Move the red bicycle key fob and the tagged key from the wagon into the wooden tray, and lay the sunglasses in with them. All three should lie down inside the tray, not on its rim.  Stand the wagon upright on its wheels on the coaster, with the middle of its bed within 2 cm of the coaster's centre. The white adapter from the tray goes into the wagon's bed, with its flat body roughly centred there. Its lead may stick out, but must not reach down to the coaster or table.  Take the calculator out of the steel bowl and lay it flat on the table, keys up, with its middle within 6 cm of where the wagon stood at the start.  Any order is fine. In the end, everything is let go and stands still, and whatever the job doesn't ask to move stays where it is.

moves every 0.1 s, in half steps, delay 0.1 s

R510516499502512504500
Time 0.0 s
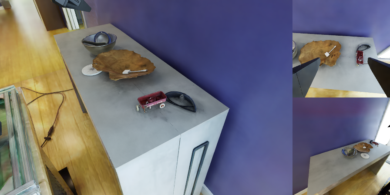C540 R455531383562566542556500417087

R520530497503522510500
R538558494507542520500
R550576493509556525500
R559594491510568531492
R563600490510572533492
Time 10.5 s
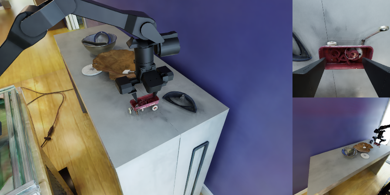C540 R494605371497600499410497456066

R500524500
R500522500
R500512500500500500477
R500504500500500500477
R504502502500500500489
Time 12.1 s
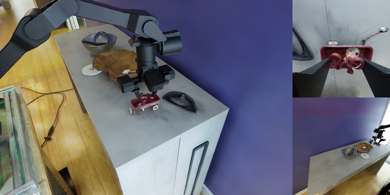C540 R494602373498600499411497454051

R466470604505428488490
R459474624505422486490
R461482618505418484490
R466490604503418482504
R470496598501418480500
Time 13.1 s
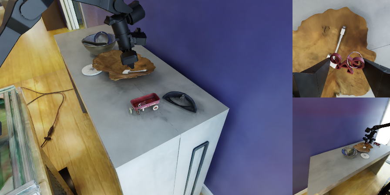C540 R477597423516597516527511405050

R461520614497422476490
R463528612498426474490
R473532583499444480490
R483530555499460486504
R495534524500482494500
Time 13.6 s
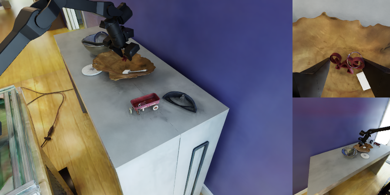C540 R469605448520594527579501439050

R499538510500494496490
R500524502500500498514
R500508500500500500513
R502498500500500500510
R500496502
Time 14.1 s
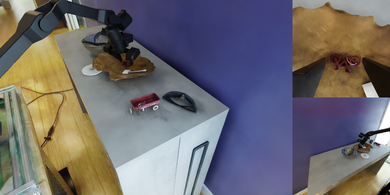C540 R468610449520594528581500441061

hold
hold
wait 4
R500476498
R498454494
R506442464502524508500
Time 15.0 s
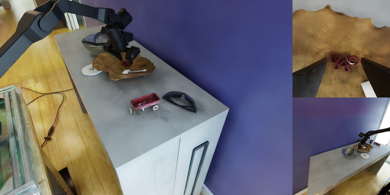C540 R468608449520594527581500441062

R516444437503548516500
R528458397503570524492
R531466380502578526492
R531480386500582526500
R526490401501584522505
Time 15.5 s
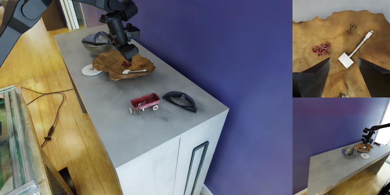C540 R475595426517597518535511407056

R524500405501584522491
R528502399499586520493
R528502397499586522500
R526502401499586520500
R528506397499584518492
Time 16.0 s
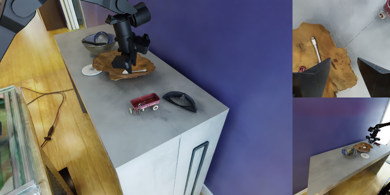C540 R480595405510599507468510406048

R531508388497584518492
R528508393497578516500
R526510403495572512500
R518508433496552508500
R511506457498536506500
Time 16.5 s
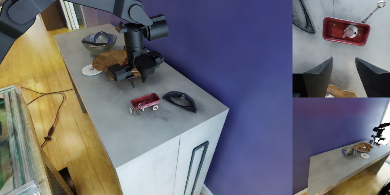C540 R488596378500600499413499451040

R503504482498516504500
R502502494
hold
hold
hold
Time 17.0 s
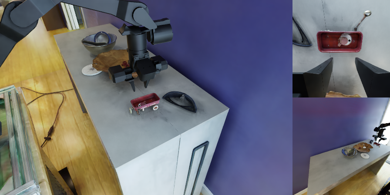C540 R489596376498600499410498457040

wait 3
R503514488502500498500
R505526478
R508538470502500496500
R508540468502500494500
R505538480
R504528492
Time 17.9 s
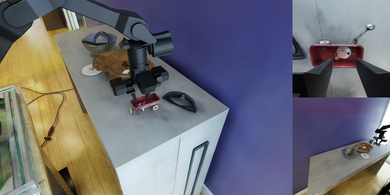C540 R490605369501600500410501457040

R504524500
R500526500
R498514500500500500495
R494504498500500500495
R492502496500500500481
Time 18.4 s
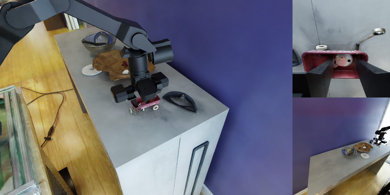C540 R490609369501600500410501457034

R492504496500500500487
R494502498500500502490
R496502500500500502492
R498502502500500500492
R498502500500500500492
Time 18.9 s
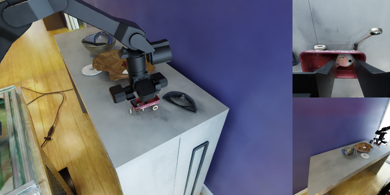C540 R489609369502600500410501457027

hold
hold
hold
R500488498
R500476500
R500462502
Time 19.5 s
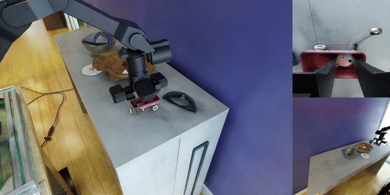C540 R489608369501600500410501457026

R500450506
R486450541502478496490
R467456576502458496490
R450466609504446496490
R443474623504446494490
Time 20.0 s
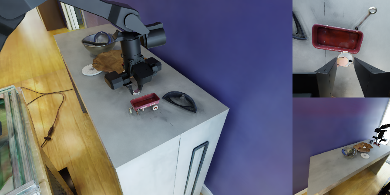C540 R482598382501600501422502437026

R440486629502436492490
R440496629502426492490
R440502629504424492490
R440508629504428492490
R440510629504430492490
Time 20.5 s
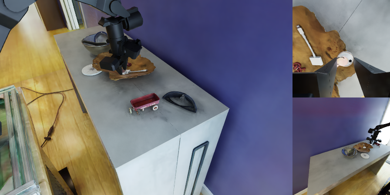C540 R468597410504600506466507406026

R440510631505430490490
R443512625503436490490
R445512621502442492490
R459518592504456492490
R470524566504466494490
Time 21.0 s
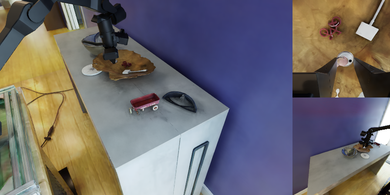C540 R454602440505599512521510403026

R486532533502484498490
R497532514
R502520502500500500514
R502506502500500500513
R502496502500500498510
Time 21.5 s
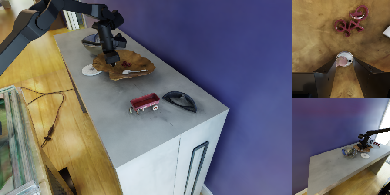C540 R451609446504599513532511406035

hold
hold
R500496502
R500496502
hold
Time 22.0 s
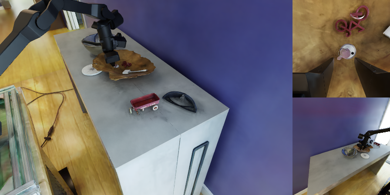C540 R451609446505599513532511406037

hold
hold
R500474496
R502450494502500498500
R522450471497524484493
R541466448490548469493
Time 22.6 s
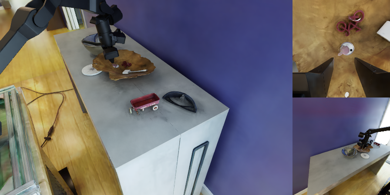C540 R452601444509599513529510405034

R550484433486562461500
R552490429486564457505
R541494446492548467500
R528496464495532478500
R511498485496514492500
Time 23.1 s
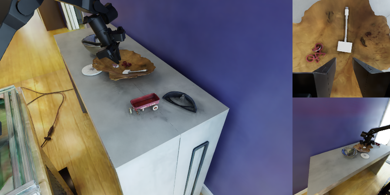C540 R463599431539592493487498401029

R504498494498506496500
hold
hold
hold
hold
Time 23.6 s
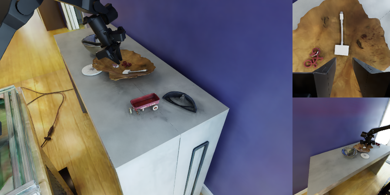C540 R465599430541591490482498402029

R518512497502500500494
R534524496502500500494
R550538493502502500487
R554542493502504500495
R538538494502502500495
R522530495502500500506
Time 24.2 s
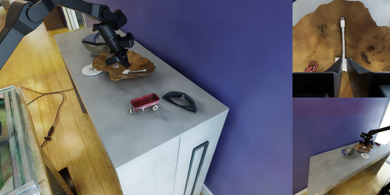C540 R474606428541591491481500402011

R512524499
R510524499
R506516500498500500488
R502506500500500500488
hold
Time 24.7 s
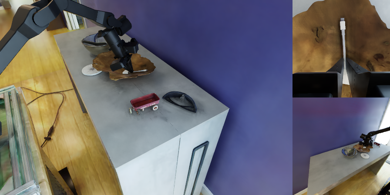C540 R477611428541591492481500402002

R498504498
hold
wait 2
R498480500
R494460502
R502438474502492500499
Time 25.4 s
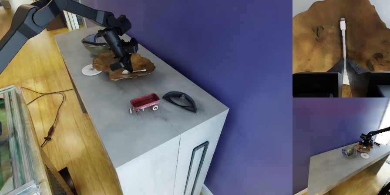C540 R477609428541591492481500402002

R509430446504482502499
R524444405506470502499
R531460380506462502499
R534474368508454498499
R534478368510452495499
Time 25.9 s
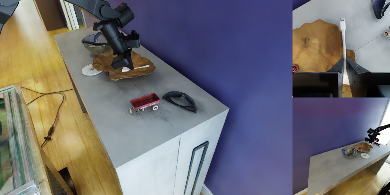C540 R480596408538592505503504400002

R534482370512450493499
R532484370513450491499
R531486380511460489499
R528488391507468486499
R520490425505478488499
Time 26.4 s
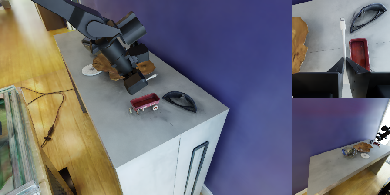C540 R488592376537588530541513410002

R513494451504482492499
R507494480504490496499
R502496494
hold
hold
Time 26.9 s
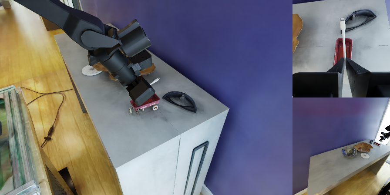C540 R490591367537585536551514415002

hold
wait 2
R517514511
R533530522500502500499
R544544531
R546550533
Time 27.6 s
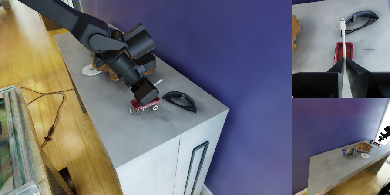C540 R494595370538585536550514415002

R531544522
R513534511
R504528502
R500528498
R500516498498502500514
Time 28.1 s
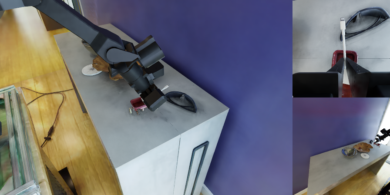C540 R499605374538585536550514415002

R500506500498502500511
R500502500500500500509
R500502500502500500495
hold
hold
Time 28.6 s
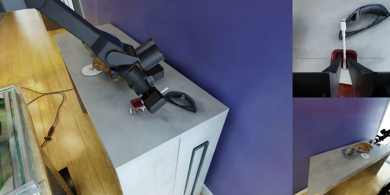C540 R499606374538585536550514414012

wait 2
R494476498
R490452493
R490454491489502509515
R492470494479504521515
R492486498470504528526
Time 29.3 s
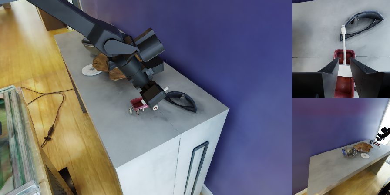C540 R498598372533590529548511413030

R494496498468504532516
R496498498470506530526
R496498496472506528513
R498500498481504521515
R498500498485502513500
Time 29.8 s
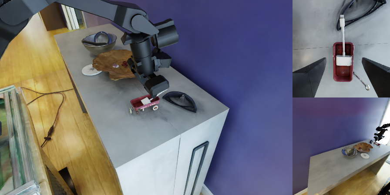C540 R496597372511599507544502410065

R500500500494502506500
hold
hold
hold
hold
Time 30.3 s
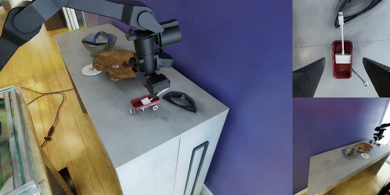C540 R496597371507600503543499410068

hold
R504514504
R510528507500498500500
R512540509
R512542507
R508536504
R504532502
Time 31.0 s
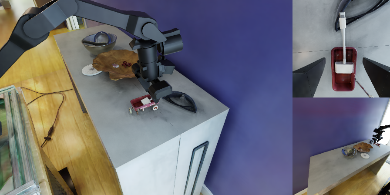C540 R498605373507600503543499410068

R502518500500498500470
R500508500500498500470
R500500500500500500483
R498500500500500500493
R500500500500500500493
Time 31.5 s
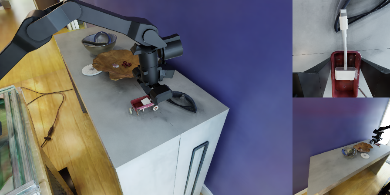C540 R498608373507600503544500410046

R498502500500500500493
hold
hold
hold
hold
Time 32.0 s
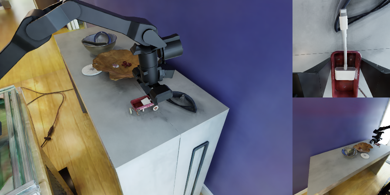C540 R498608373507600503544499410046

R500480500
R500460500
R485428511500510500490
R469406522500520502490
R437410542500532502490
R415426553502536502490
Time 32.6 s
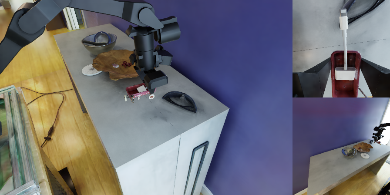C540 R494594376506600502535500406046

R402458560500556500490
R400476560500574500490
R392488564498580500490
R386490569500576500490
R384494571500574500490
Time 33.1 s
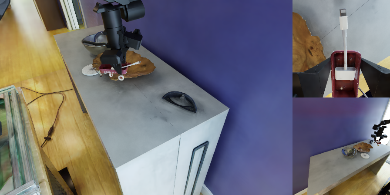C540 R469585392506600496481497402046

R384496571500574500490
R384496571498574500490
R382496571498574500490
R386500569500576500490
R390504566500580500490
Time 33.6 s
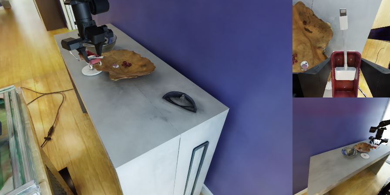C540 R438584412503599489422495437046

R396520564500570500490
R398534564498556498490
R420560561498544498490
R442578559498542498490
R478564569500544498490
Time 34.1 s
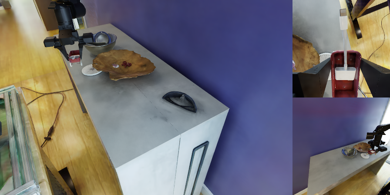C540 R417593426500599486402497478046

R495540582500544498490
R506518570502534500490
R505512548500524500490
R503504522500512500490
R502500508
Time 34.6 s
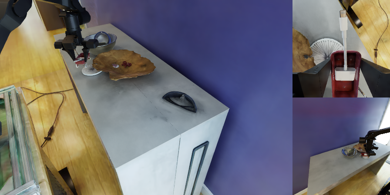C540 R417602441498599486400499507046

hold
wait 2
R512506493504504500490
R521512481508510498490
R526518473510512499490
R526516473510512499490
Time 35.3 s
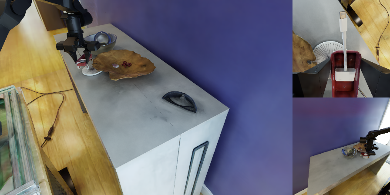C540 R420604438498599489401499512046

R519512483504508498490
R513508491
R510504497
R510508495
R506506496
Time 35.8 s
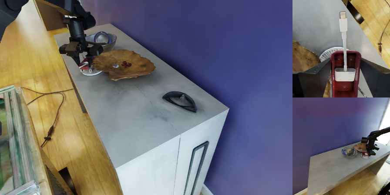C540 R423606435498600492401499517046

R502504498
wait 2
R500502496
R500502496
R498502496500500500514
hold
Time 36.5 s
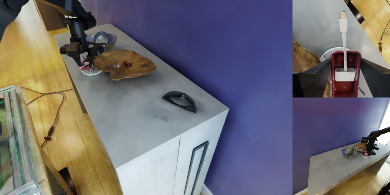C540 R424606435498600493401499517047

R500502498500500500507
R502498500500500500494
hold
hold
hold
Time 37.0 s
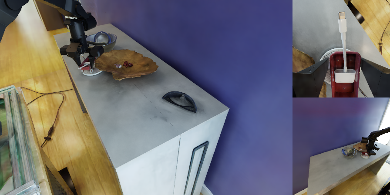C540 R424607435498600492401499517055

hold
R504478502
R504458506
R502450528509476490500
R497454550517450483500
R494454572523430475490
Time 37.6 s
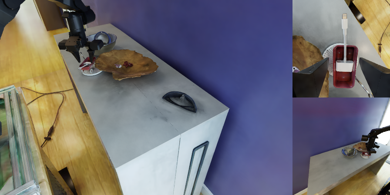C540 R424598440504600497400504501055

R493450582528424472490
R491448586528422472500
R491448586528422472500
R491446584526420471490
R491446584528420470493
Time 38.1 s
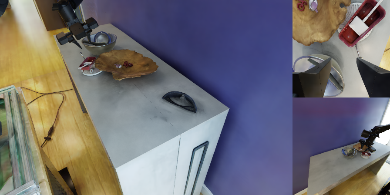C540 R422587459517595526420528447042

R489452580526426473500
R490456574523432475500
R493466552517452483500
R496478536511468489500
R499492516504486494500
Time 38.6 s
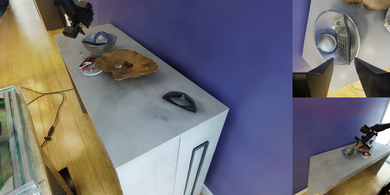C540 R419576477511584553467553422037

R500498504
hold
hold
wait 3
R504514504
R508530508
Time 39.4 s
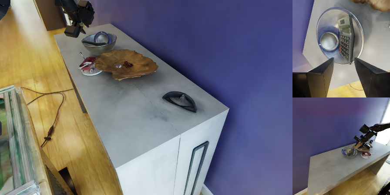C540 R419576478511584553470554421037

R513552513500500498500
R517564515500502496500
R517564517
R513556517502502498500
R509542515
